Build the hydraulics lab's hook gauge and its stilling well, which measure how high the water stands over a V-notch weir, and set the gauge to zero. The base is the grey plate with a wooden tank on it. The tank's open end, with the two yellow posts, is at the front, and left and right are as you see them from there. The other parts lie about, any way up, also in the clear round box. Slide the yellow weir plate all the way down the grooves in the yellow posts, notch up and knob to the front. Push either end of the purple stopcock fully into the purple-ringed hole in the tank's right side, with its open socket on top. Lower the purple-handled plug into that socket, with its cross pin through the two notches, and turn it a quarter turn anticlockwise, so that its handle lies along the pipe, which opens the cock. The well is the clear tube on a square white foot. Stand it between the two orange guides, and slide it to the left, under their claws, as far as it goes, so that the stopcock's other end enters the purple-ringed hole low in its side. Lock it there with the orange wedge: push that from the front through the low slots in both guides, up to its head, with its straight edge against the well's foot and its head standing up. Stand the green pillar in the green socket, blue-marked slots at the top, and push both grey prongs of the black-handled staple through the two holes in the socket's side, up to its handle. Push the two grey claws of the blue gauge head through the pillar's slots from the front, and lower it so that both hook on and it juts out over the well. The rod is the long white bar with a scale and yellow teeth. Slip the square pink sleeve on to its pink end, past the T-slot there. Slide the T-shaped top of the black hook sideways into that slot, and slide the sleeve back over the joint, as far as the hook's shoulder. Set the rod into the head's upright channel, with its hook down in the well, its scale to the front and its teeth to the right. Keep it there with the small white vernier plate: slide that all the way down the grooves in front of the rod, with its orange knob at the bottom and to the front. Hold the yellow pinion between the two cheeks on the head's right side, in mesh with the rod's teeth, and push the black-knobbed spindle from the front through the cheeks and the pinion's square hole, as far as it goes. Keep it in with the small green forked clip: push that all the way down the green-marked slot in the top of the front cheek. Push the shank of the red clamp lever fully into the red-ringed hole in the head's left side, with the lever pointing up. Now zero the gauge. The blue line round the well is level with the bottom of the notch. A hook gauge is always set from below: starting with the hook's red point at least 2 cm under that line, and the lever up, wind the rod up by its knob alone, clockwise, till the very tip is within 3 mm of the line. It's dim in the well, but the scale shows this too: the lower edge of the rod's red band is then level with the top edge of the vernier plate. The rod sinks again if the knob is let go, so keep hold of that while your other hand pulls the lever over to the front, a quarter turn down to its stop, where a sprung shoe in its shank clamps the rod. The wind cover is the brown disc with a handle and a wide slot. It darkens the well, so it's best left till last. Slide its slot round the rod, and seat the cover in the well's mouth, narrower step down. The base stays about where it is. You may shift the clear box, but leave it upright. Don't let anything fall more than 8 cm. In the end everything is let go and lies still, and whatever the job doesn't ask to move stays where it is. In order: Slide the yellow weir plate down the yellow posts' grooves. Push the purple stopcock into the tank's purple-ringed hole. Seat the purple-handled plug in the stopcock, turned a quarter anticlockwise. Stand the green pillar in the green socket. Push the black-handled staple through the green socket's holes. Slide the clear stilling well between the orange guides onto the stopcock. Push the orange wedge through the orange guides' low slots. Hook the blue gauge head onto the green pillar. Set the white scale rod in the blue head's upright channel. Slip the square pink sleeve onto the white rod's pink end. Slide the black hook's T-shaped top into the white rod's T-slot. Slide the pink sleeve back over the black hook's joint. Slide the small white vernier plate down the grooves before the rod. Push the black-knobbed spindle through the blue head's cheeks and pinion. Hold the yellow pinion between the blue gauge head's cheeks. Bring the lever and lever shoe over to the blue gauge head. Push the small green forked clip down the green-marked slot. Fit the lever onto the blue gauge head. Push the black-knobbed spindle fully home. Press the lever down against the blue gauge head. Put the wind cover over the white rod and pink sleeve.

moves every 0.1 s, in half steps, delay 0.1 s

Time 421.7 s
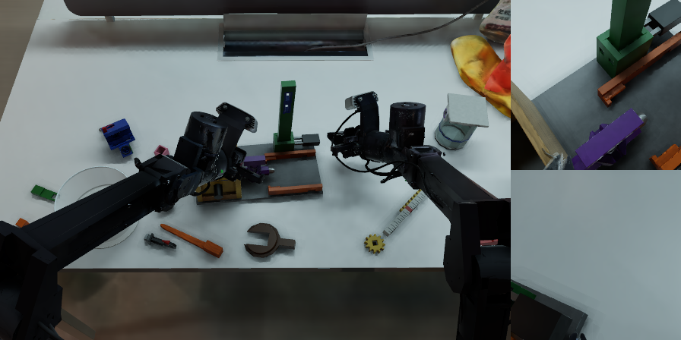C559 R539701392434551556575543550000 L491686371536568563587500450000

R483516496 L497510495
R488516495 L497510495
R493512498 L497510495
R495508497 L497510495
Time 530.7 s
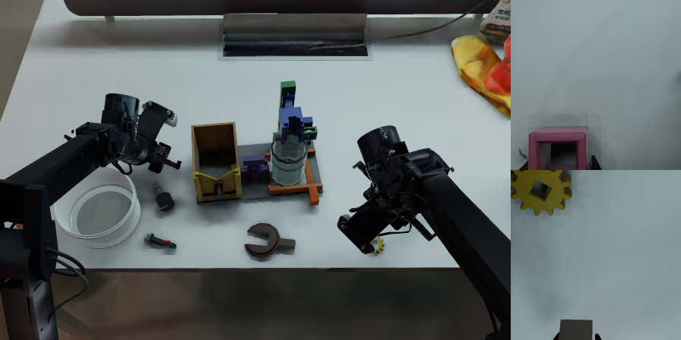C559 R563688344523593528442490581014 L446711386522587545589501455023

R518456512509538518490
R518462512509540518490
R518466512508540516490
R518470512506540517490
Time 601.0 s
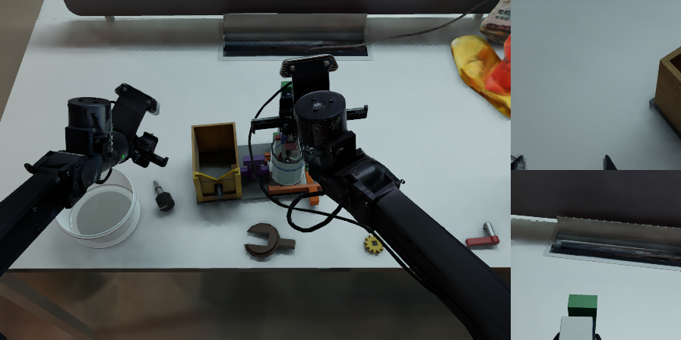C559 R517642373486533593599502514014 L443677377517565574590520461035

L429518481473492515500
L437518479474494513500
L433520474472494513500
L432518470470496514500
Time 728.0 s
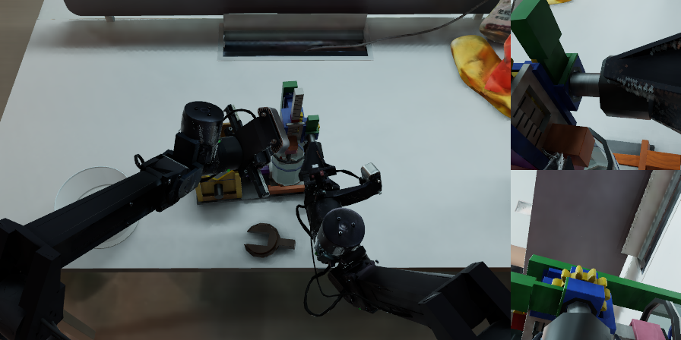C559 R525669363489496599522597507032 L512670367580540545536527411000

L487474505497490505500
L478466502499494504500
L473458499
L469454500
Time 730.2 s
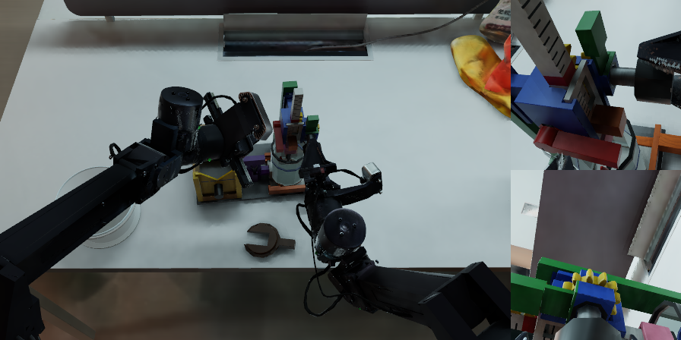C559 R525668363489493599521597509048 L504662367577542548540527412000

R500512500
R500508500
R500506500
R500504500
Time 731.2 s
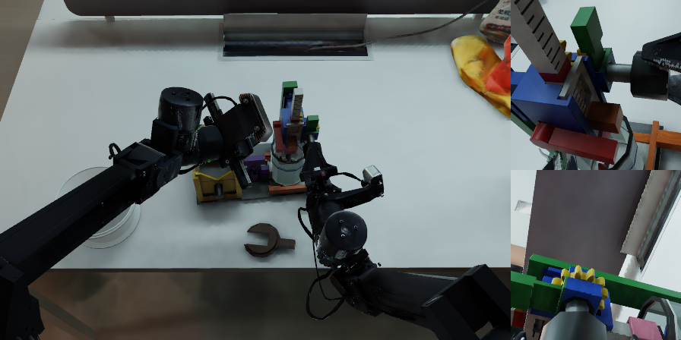C559 R526670360488496599522597507049 L504663366576545547538527412007

R504494425502478491500 L492554451483508537521
R500492452504484493500 L490540469488504528513
R497486466503478487490 L488540470487506528528
R501480465503470479490 L489544464486508533527
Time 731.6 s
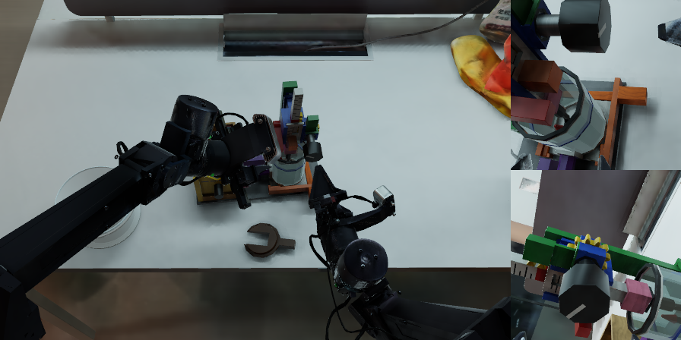C559 R527669349478496598525596509047 L503670358569562539529526408037

R503476462503464472485 L488556453483514539540
R501484465501462471490 L486564452480516542528
R501488465500460469494 L485562456482516542516
R501490465500460469500 L485558456482516542500
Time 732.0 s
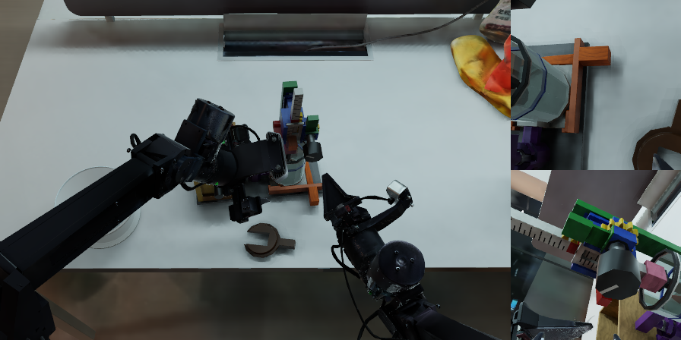C559 R529663343458498591535592518031 L502677351557577527515522404082

R502494460498460469500 L485554456482518542500
R504498458498460469500 L483552457482520542500
R504502458499464473500 L482548463483518537500
R502508460501470479500 L484542469485516531500
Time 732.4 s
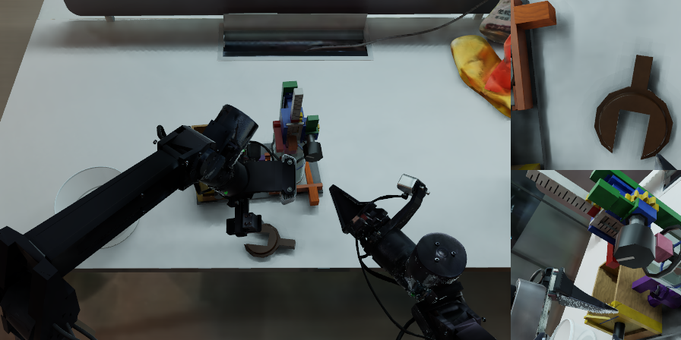C559 R532660336439507579545585527031 L501684344541590513499515401084

R502510467500476484500 L485532475488512526500
R502508475501482487500 L487526481491510521500
R500506485500490492500 L489524482492508518500
R499502494501494496500 L488524485492508518500
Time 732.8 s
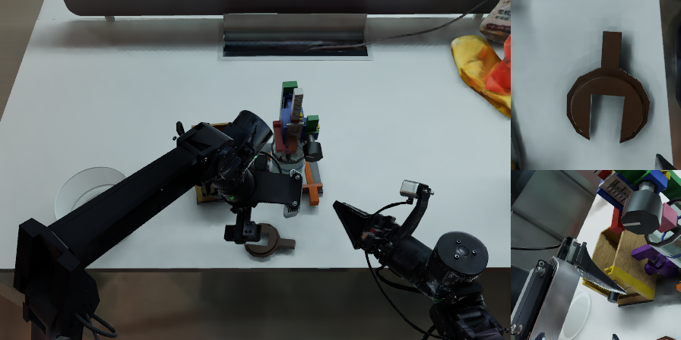C559 R533662330430513570548581533031 L501689341530595506490509401084

L490522484490510519500
R496498501 L489522482490510517500
R497498503 L487524481490508517500
R497498503 L488520485492506517500
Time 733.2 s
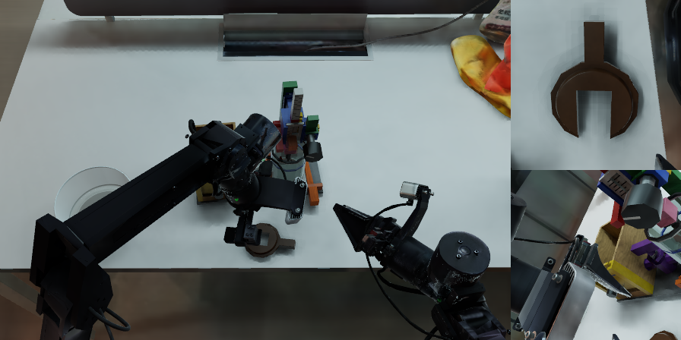C559 R533662330429514569549581534031 L500691339524597501484505401084

L489516488495504512500
L489510490496502509500
L490508492498502507500
L490508492498500507500
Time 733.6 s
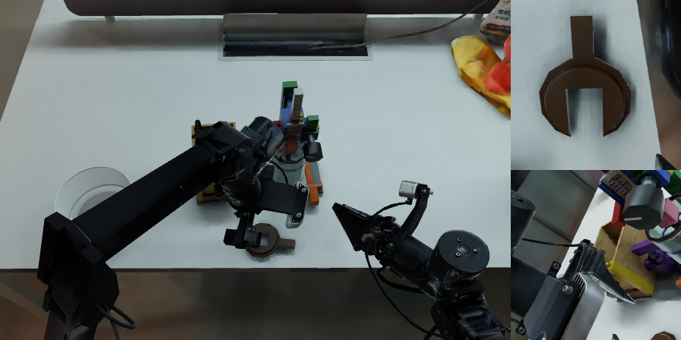C559 R532662330429514569549580534031 L500692338521598499482503402084

L492508494498500507500
L492506494497500505500
L495506495
hold
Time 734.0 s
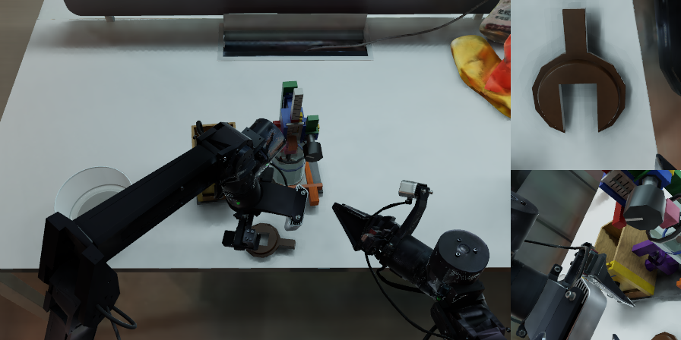C559 R532662330429514569549580534031 L499693338518598498481502402084

hold
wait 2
L506530500
L510554499
L513558501
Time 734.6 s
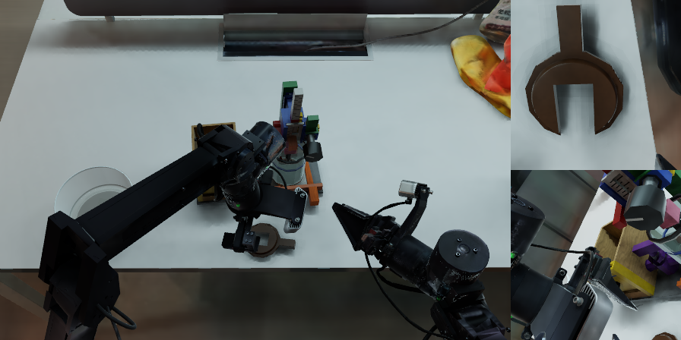C559 R532662330429514569549580535031 L499696337517598497481500402084

L515546502
L514534505
L511530503
L509520502
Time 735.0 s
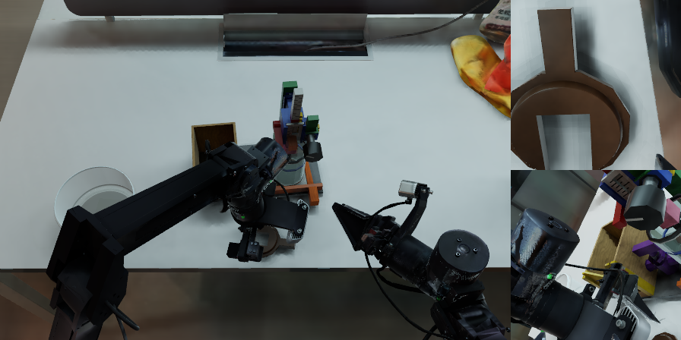C559 R532662330429514569549580535031 L500705337517598497481500402084

L507516502
L507514502
L507516502
L507514502
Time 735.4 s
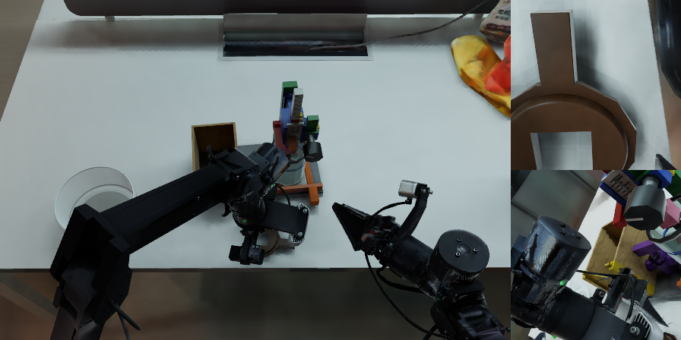C559 R532662330429514569549580535031 L501709337517598497481501402084

L506514500
L506516500
L506512500
L505506503
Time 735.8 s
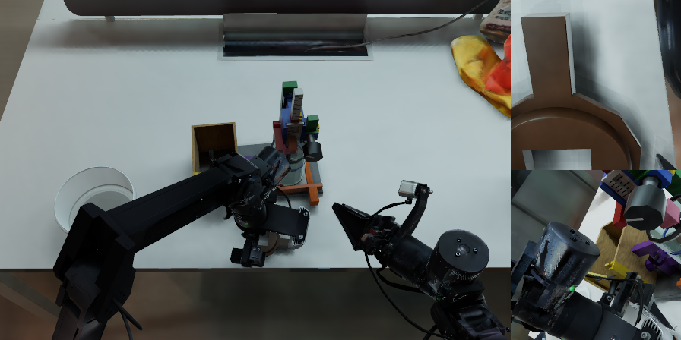C559 R532662330429514569549580535031 L502711337517598497481501402084

L505502503
L502500501500500500460
L502500501500500500460
L502498501500500500460
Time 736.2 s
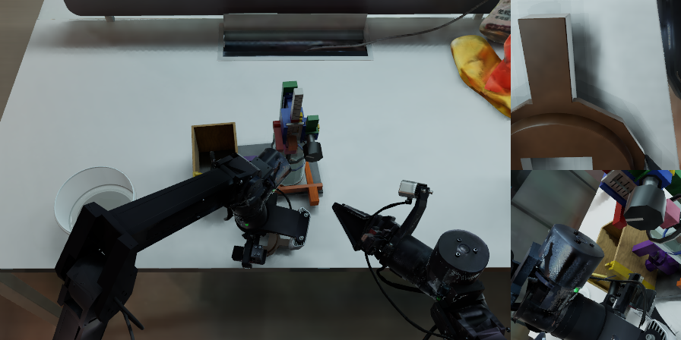C559 R532662330429514569549580535031 L502712337517598497481500402072

L502498501500500500460
L502500500500500500460
hold
hold
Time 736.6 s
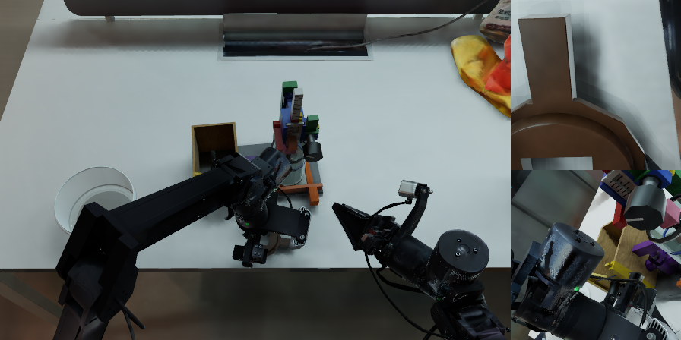C559 R532662330429514569549580535031 L502712337517598497481501402072

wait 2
L500494500
L500488500
L499472496
L500460494
L500448494
L501440496
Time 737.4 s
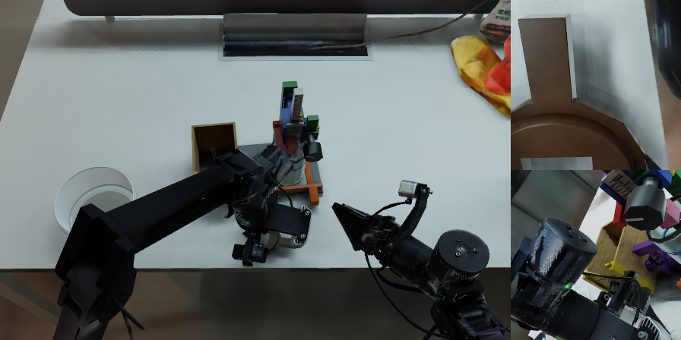C559 R532662330429514569549580535031 L502708336517599497481500402072

L499458496
L497478497
L498492499
L500492500
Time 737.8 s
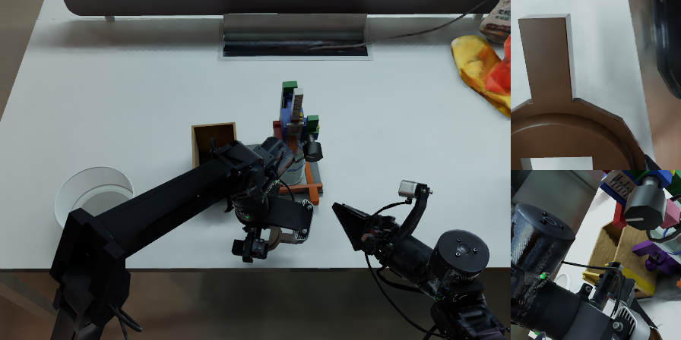C559 R532662330429514569549580535031 L502702336517599497481500402072

L500492500
L500492500
L500492500
L500496500
hold
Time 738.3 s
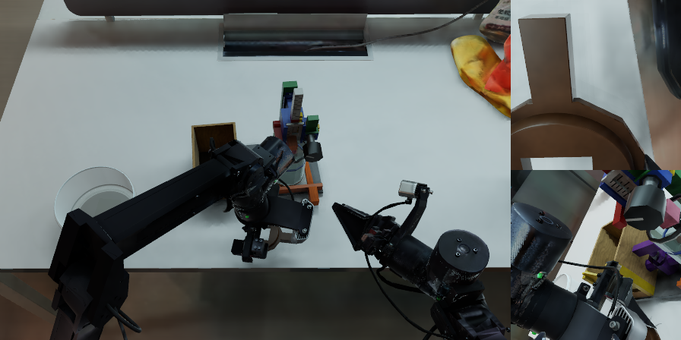C559 R532662330429514569549580535031 L502702336517598497481500402072

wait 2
L500478508507506496490
L502456516515512492490
L504438524524522488490
L505434530530528486490
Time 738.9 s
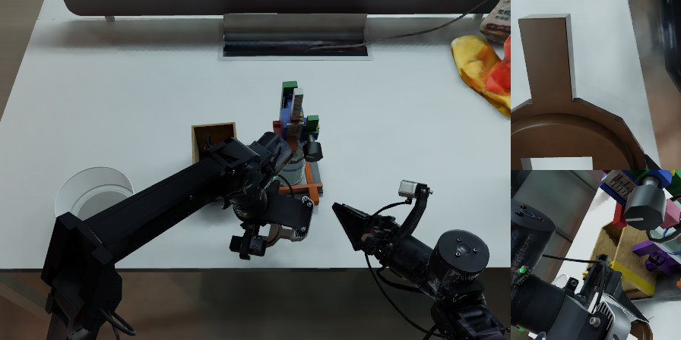C559 R532662330429514569549580535031 L502697337520598501477506403072

L506436532531530486490
L505442530531530486490
L505444528531530486490
L507444527533532485490
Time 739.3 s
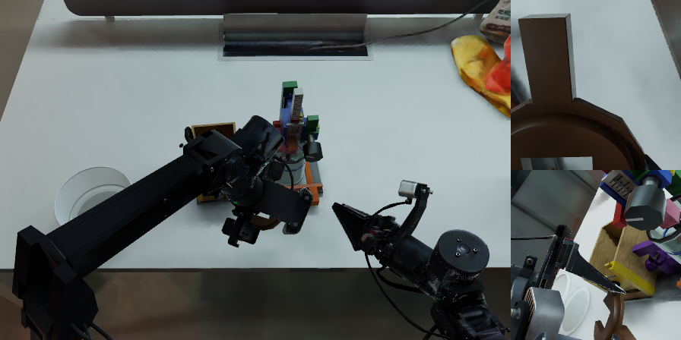C559 R532662330429514569549580535031 L503684341530594515462526411072

R489500499 L509442527531530484490
R481498499 L510446524527528485490
R482498501 L511458518522522488490
R486498503 L510468514516518492490
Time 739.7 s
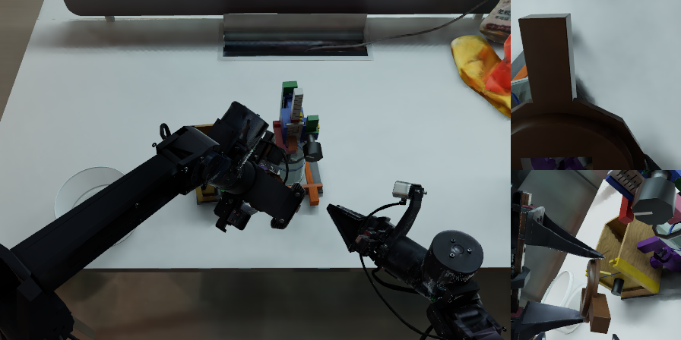C559 R530662330428514568549580535031 L504674346541588526451545425072

R486500503 L507472513513514493490
R488500503 L509474510510512491490
R490498502 L509472510508510492490
R493498504 L509474510508508492490
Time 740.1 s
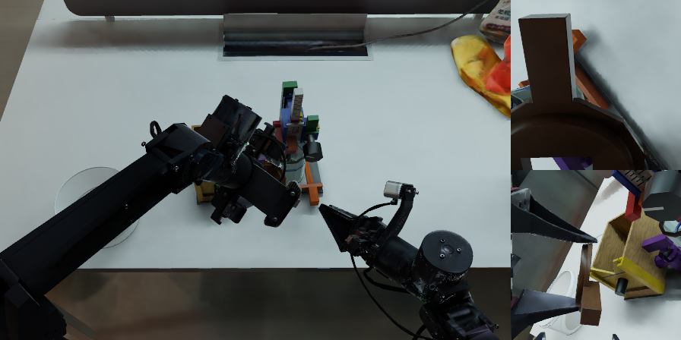C559 R527662330428514568549580535031 L504670347545585528447551432072

R495498503 L509478510507508494490
R494500501 L508480508507508494490
R492498502 L508480508507508494490
R494498501 L506486507505506495490
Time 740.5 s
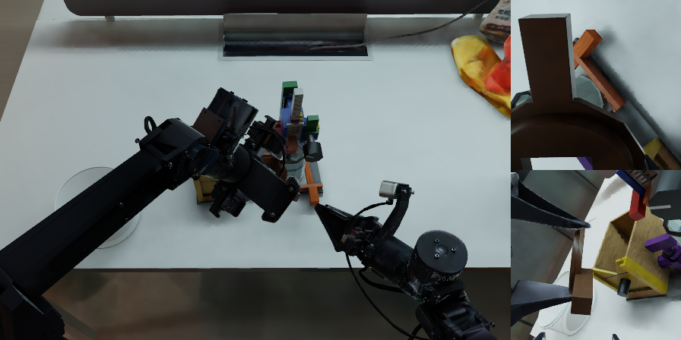C559 R525662330428514568549580535031 L504667348547583530446554436072

L508488506503506495490
L507492504503504495490
L507496502
L507498502
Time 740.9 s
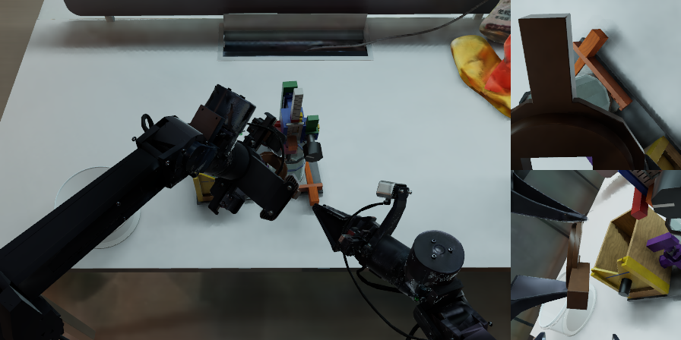C559 R525662330428514568549580535031 L504665349549582530445556437072

L507496502
L505498503
L505498503
hold
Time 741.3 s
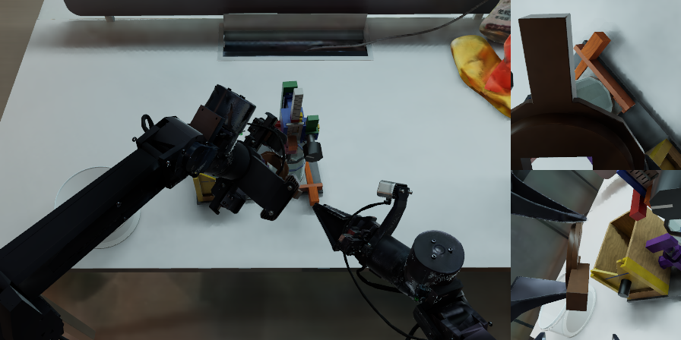C559 R525662330429514569549580534031 L505665349550581530446557438072

hold
hold
R483504515499504502500
R467504525495508503500
R469506524495508503500
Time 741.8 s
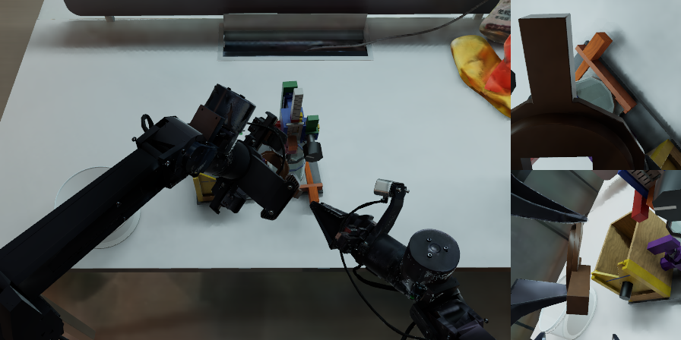C559 R523662331429514569549581533031 L505665349550581531446557438072

R477502522497506503500
R483504521
R484504518
R491504513
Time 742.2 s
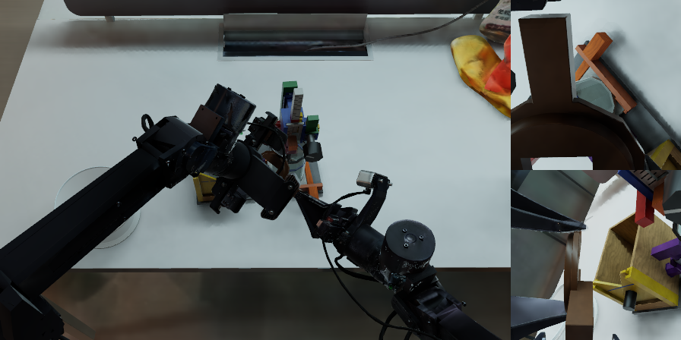C559 R518663335431515571549582530031 L505665349550581530446557438072

R492502510
R490502511
R488504511
R494504508
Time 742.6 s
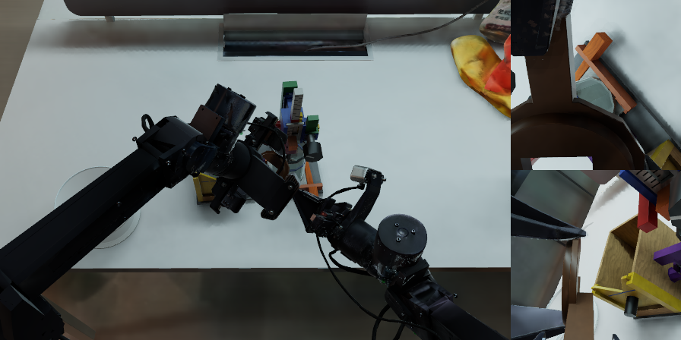C559 R516663338431514571549582530031 L505665349550581530446557438072

R494504508
R492502510
R494502508
R497502503
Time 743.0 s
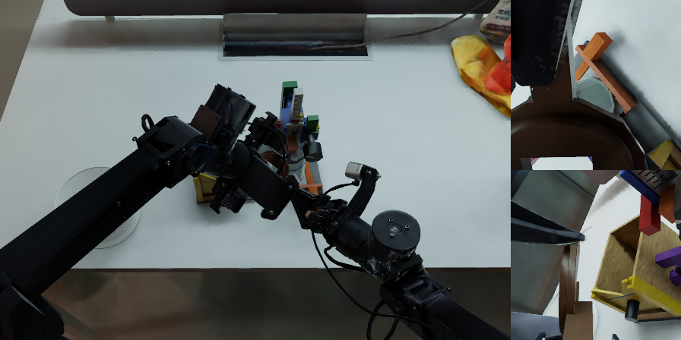C559 R515663339431515571549582530031 L505665349550581530446557438072

hold
R500502500500500500469
R500502500500500500469
R500502500500500500483
